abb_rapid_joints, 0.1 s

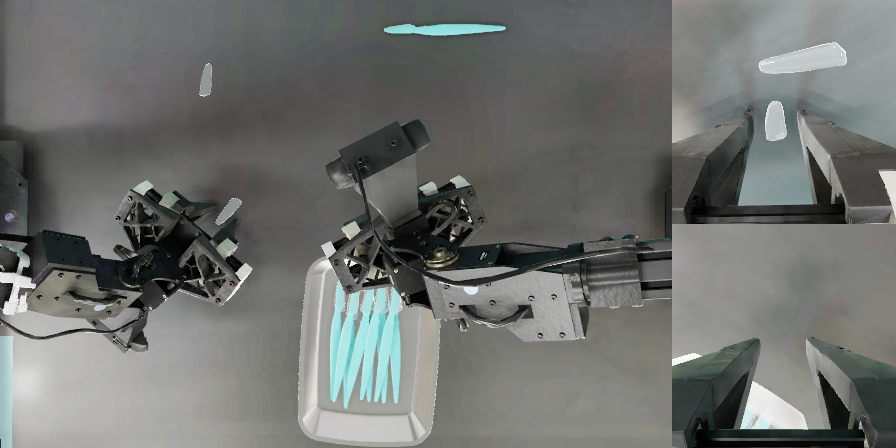R joints 7 12 15 -23 55 82, 9 -42 103, 30 21 -93, 47 -88 -5, 22. L joints -14 6 47 44 33 78, 4 148 14, 32 -27 -91, 63 78 -1, 25. Camera -12 -9 870, 1 2 -100, 1 -100 -2
T_ROB_R: MoveAbsJ [7.0,11.9,15.4,-22.8,54.6,82.2], vmax, fine, tool0;
T_ROB_R: g_MoveTo 22.3;
T_ROB_L: MoveAbsJ [-14.3,6.2,47.4,43.5,32.8,78.5], vmax, fine, tool0;
T_ROB_L: g_MoveTo 24.8;

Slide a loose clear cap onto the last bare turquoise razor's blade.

T_ROB_R: MoveAbsJ [-0.4,8.3,22.2,-19.9,46.0,65.5], vmax, fine, tool0;
T_ROB_R: g_MoveTo 23.3;
T_ROB_L: MoveAbsJ [-14.2,6.4,47.5,43.3,32.7,78.9], vmax, fine, tool0;
T_ROB_L: g_MoveTo 17.6;
